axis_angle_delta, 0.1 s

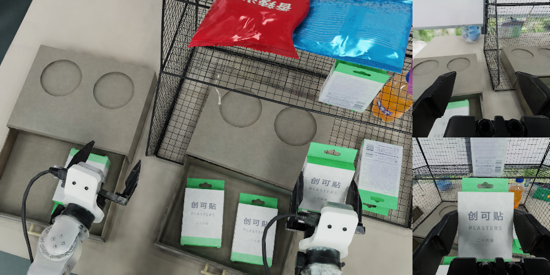R 318 -105 192, 98 10 -15, 9 -100 -3, 71. L 292 231 140, 97 -13 -21, -13 -99 -1, 81. Camera 73 16 934, 34 9 -94, 26 -97 0

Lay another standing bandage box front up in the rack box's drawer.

right position: -1.5 1.9 -2.6; rotation: -0.14 0.96 0.22 8.2; gripper: 6.6
left position: 0.0 0.0 0.0; gripper: 8.2
